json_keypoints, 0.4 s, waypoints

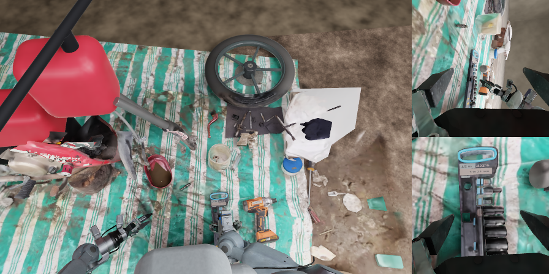R 308 -124 69, 45 -1 -90, -1 -100 1, 101. L 333 203 174, 50 -80 -32, 12 -30 95, 101. Camera 58 -44 1485, 44 -2 -90, -8 -100 -2
{"right": {"points": [254.1, -123.1, 176.7, 308.0, -63.9, 68.8, 307.2, -184.7, 69.8]}, "left": {"points": [272.9, 299.2, 212.4, 340.6, 184.6, 231.5, 326.0, 221.2, 116.6]}}

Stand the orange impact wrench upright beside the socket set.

{"right": {"points": [312.3, -196.1, 228.8, 314.7, -155.6, 100.6, 301.7, -274.7, 120.2]}, "left": {"points": [272.7, 299.0, 212.3, 340.5, 184.5, 231.4, 325.9, 220.9, 116.6]}}
